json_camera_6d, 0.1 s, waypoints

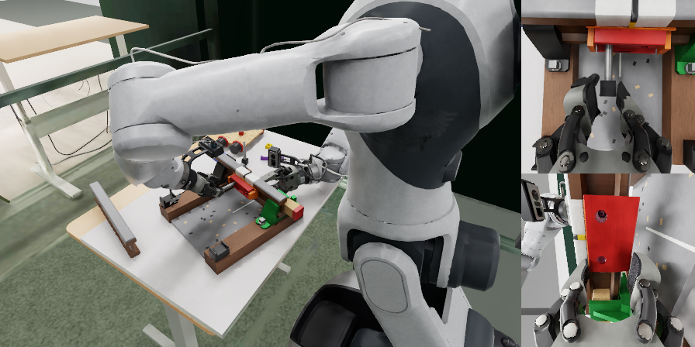R 5 41 976, -90 27 -33, 1 78 63, 53. L -123 48 937, 51 27 81, 69 44 -58, 21. Camera 698, 0 -80 -60
{"right": {"position": [0.005, 0.041, 0.976], "rotation": [-0.427, -0.569, 0.703, 0.005, 0.775, 0.632], "gripper": 0.053}, "left": {"position": [-0.123, 0.048, 0.937], "rotation": [0.514, -0.857, -0.036, 0.688, 0.437, -0.579], "gripper": 0.021}}

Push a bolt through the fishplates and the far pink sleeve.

{"right": {"position": [0.004, 0.041, 0.975], "rotation": [-0.435, -0.563, 0.703, 0.007, 0.779, 0.627], "gripper": 0.012}, "left": {"position": [-0.120, 0.045, 0.940], "rotation": [0.512, -0.858, -0.043, 0.685, 0.438, -0.583], "gripper": 0.000}}
